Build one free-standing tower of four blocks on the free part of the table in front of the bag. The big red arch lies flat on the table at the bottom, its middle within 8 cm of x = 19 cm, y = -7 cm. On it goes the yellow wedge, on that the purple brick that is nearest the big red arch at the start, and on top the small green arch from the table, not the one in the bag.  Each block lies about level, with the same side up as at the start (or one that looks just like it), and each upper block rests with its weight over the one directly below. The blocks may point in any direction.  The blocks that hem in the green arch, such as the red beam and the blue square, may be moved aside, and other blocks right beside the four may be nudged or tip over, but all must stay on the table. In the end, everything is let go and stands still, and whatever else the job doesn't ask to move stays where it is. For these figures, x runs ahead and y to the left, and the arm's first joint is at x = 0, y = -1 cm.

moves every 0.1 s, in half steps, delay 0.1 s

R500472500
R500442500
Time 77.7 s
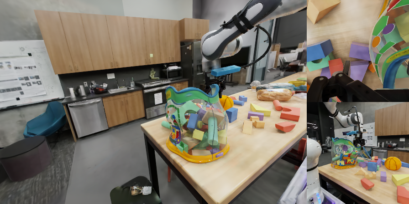C518 R579560413509599494405507470087e624459312

R502398499
R506362498
R534356498
R563364499
R589414499498504501500
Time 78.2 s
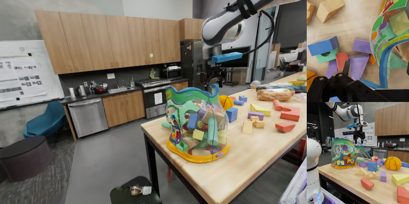C518 R580543413509599494405507471087e626459309

R606458502496510502500
R610492503496516500500
R581504500497512497500
R579512496497514497500
R582516493497516497500
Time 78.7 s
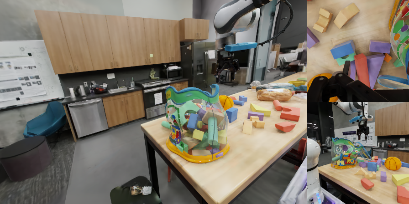C518 R597536415506599492402504479087e629459306

R595520494496522500500
R579514492497518499500
R580514494498518501500
R582516493498520501500
R593520495498522501500
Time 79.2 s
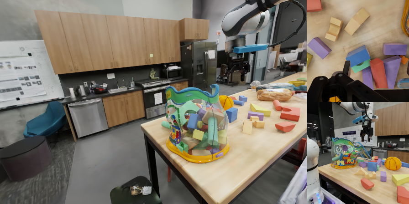C518 R611540415504599488400502491087e630459306

R575516496500518500500
R575516498500518500500
R579518501499520498500
R591522504499524498500
R574520505501518497500
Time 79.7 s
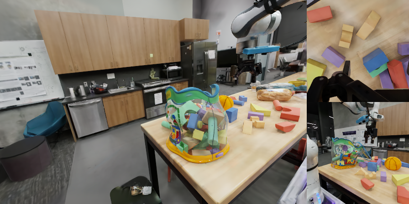C518 R624542415500599485400501503087e630459306

R577522506499520498492
R579524507499522498492
R593528508499524498495
R574522510499520498500
R576520511499520498496
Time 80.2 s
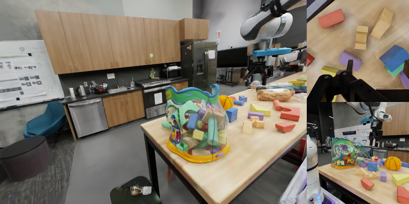C518 R639547415497599484402500518080e631459308

R579520512499522498500
R593522514497526499500
R574514514497520499500
R577514517497522499500
R578516519498522501500
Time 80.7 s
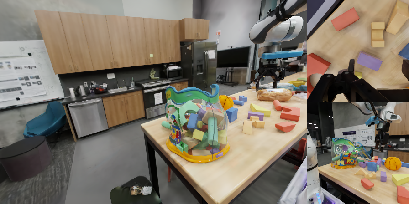C518 R653551415494598482405500530075e632459312

R589518520498526501500
R569514518499520503500
R570516520499522503492
R574516520500522504492
R587520521498526505495
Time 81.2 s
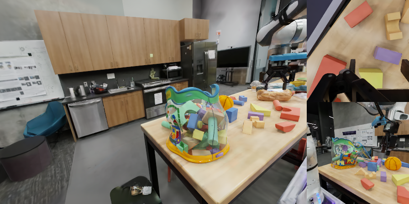C518 R665554416492598481409501542070e632459318

R569514518500520504500
R572516521499520503500
R577518521497522503500
R588522523498524505500
R571516519500518504500
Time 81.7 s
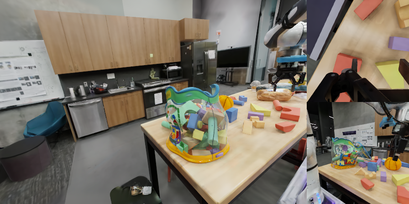C518 R679557416488597481416500554067e633461326

R574520520497518503500
R576524520497522503500
R587528519497524503500
R570522516497518503500
R571530517497518503500
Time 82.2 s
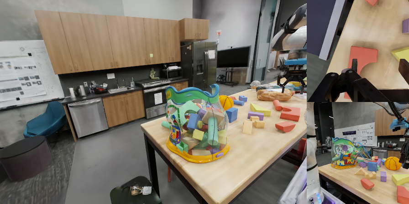C518 R692562418484597482425500566067e635463336

R566534517497520503500
R568538516498520505500
R563536514498518505500
R552536515497512503500
R537534515499506503500
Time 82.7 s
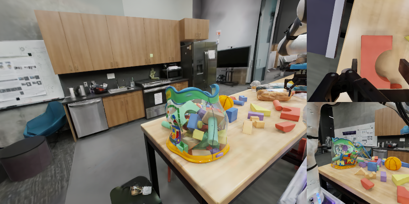C518 R703569418480596482433500574067e638468346

R525530513
R519524514
R519520514
R518516512
R518516512
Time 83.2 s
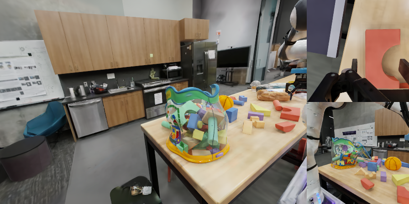C518 R707575419480596480434501575067e639471352

R518516512
R516516513
R514510513
R512506512
R510502513
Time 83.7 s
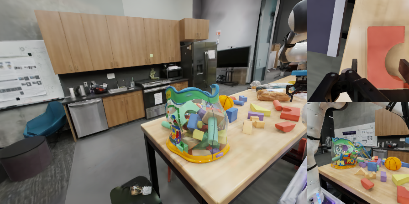C518 R708578419480596480434501575067e640472353

R509500511
R509498511
R509498511
R508500509
R505500507
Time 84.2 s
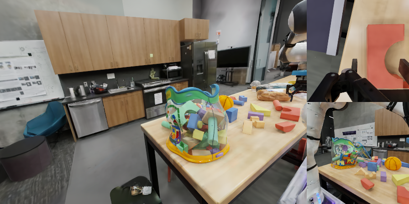C518 R709577419479596482434500576067e640472354

R502502506
hold
hold
hold
hold
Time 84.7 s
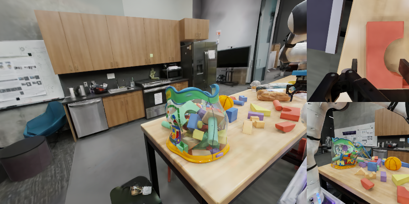C518 R709578421479596482434500575067e641473355

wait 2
R494524502
R489546505500496500500
R489546505
R489556500
R492554497
R493550494
R494544492
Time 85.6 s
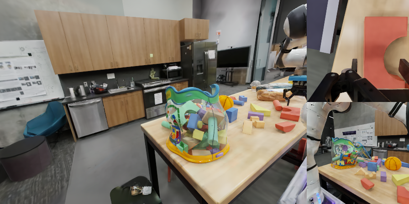C518 R708587422480596482433500574067e641475358

R494536492
R492530492
R492526492
R492524492
R492522492
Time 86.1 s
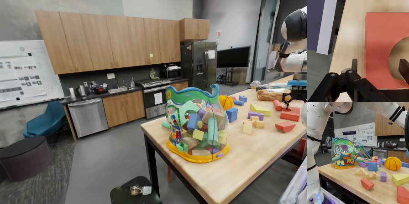C518 R708592422480596481433500574067e641477360

R493522494
R493520494
R495514493
R494508492
R494504492
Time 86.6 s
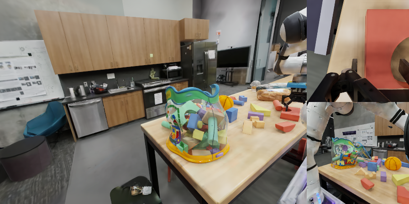C518 R708595422480596481433500574067e642478361

R492502492
R492502492
R493502494
R493500494
R492498497
R493494499
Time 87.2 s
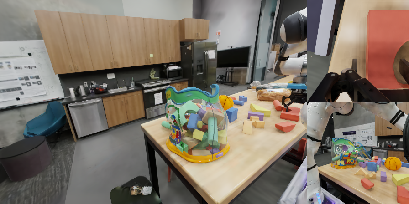C518 R708596421480596481433500574067e642478361

R496494500
R497494499
hold
hold
hold
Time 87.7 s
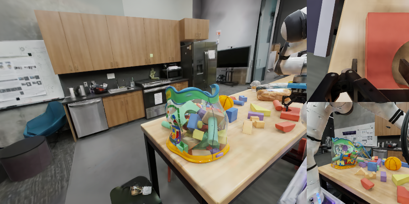C518 R707595421479596482433499574067e642477361

hold
hold
R501502502497500499460
R501502502497500499460
R501502502497500499460
R502502499497500499460
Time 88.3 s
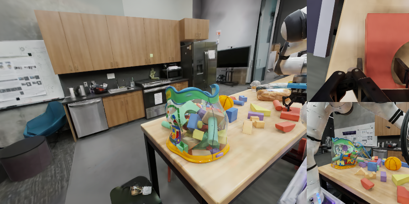C518 R707595421479596482433499574049e641477360

R504502498497502499460
R504502498497502499463
R504502498497502499463
R504502498497502499463
R504502498
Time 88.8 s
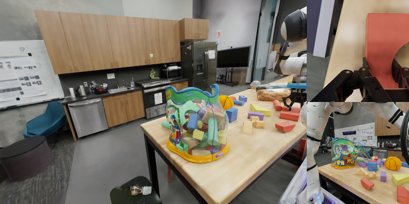C518 R707595421479596482433499574037e641477360

R504502498
R504502498
R504500498
R504472498
R504442498
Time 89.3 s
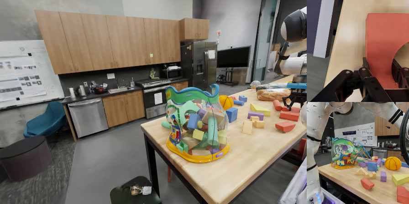C518 R707595421479596482434500575037e641477360

R490400491
R472364486501496502490
R439354470503482503490
R412358453503466503490
R395396443503460503490
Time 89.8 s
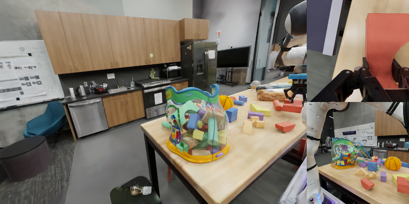C518 R706580420482596479431502572037e639472354

R387432435504460505490
R386460432505460507490
R413476444505470507490
R415484445505470507490
R415488445506466504490
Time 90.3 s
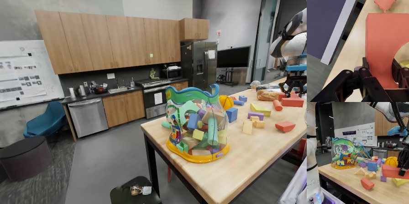C518 R689569411486596474417503556037e634463335

R406492443506462504490
R422492455508470503490
R420492456510468502490
R419492454510466502490
R410494447510462502490
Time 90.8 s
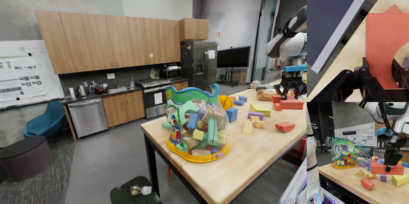C518 R676568404489595470409502541037e633460323

R427494457510470502490
R425492456512468502490
R423492453512466502490
R412494448510462502490
R430494458510468502490
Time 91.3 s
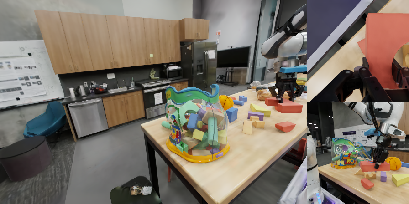C518 R662568397494595469403502524037e632459311

R429494457510468502490
R426494454510466502490
R416494447510462502490
R431494456510468502490
R431494451508468503490
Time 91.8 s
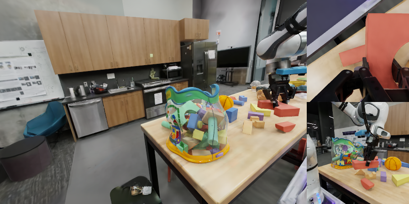C518 R650568391498595469400501509037e632460301

R428494448507466501490
R419494443505462502490
R436492452505468502490
R435492450505468502490
R433492446505466502490
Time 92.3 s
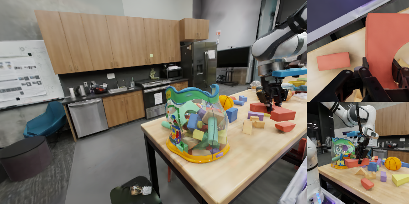C518 R636568384503596471400500491037e634462290

R422492440505462502490
R437492451505468502490
R432498449503468503490
R429502446504468505490
R416508441502464506490
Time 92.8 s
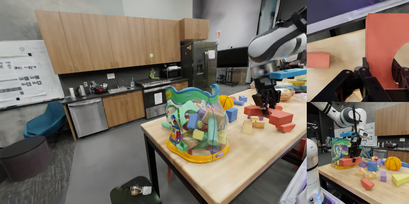C518 R626568378509596472403502474037e636465283

R433506451502472506490
R436522452502474506490
R439538454501478506490
R432552453501476508490
R446544465503482507490
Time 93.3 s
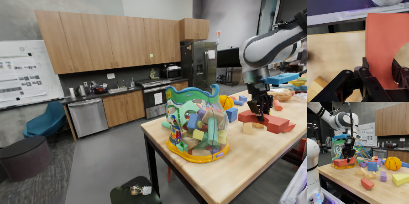C518 R615572370514595473409502459037e639467280

R458556474505488507490
R468564481505494507490
R471570484505498507490
R474566485
R478550490
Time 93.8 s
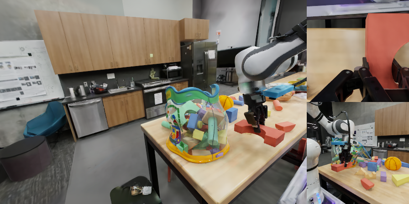C518 R609583366515596475412501453037e640466282

R480542493
R483536496
R483532496
R485528496
R487526495
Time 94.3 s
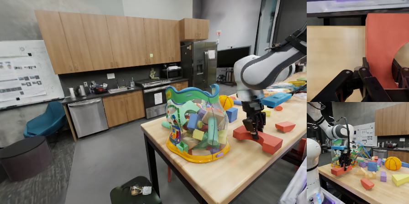C518 R608590366514596475412501453037e638464287

R488524497
R488524497
R488524497
R488518497
R489512496
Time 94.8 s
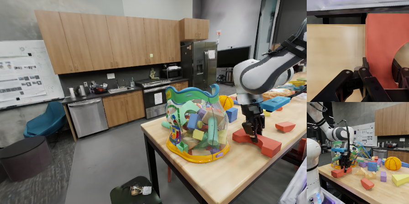C518 R608594366514596475412501453037e636463290

R490506498
R490504498
R488504498
R488504498
R489502496
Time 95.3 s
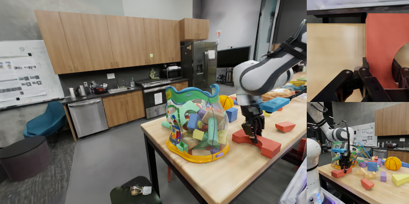C518 R607595366514596475412501453037e636462291

R494502496
R497500497
hold
hold
hold
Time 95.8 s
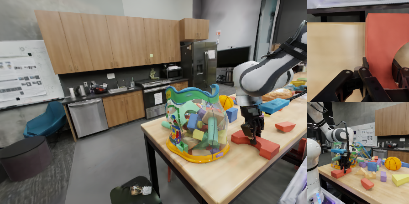C518 R606595365513596476412500453037e636463291

hold
hold
hold
hold
R502502499497500499526
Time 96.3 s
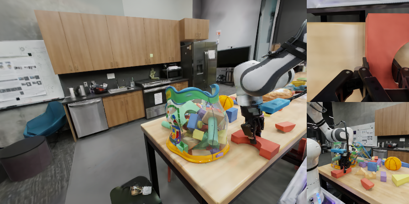C518 R606595365513596476412500453037e636463290

R503504501497500499526
R503504501497500499526
R503504501497500499518
R503502501497500499509
R503498501
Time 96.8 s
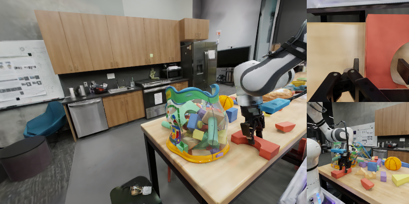C518 R606595365513596476412500453063e636463289

R503470501
R503442501
R512402512498502501500
R520372526500504500500
R541370550503512501500
